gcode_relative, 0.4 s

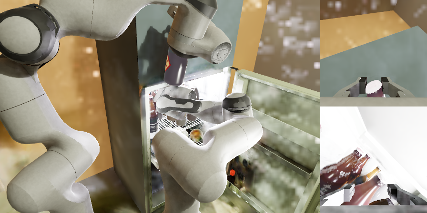R 747 -143 249, 82 56 -11, 46 -52 72, 59. L 409 -231 672, 95 19 26, 30 -83 -47, 26. Camera -434 -70 745, 88 -6 -47, -7 -100 0

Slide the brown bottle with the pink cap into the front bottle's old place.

T1 G91 G1 X12.7 Y5.7 Z6.2 A3.4 B2.9 C0.0 S59.3
T2 G91 G1 X-0.1 Y0.3 Z-0.1 A0.0 B0.0 C0.0 S0.0
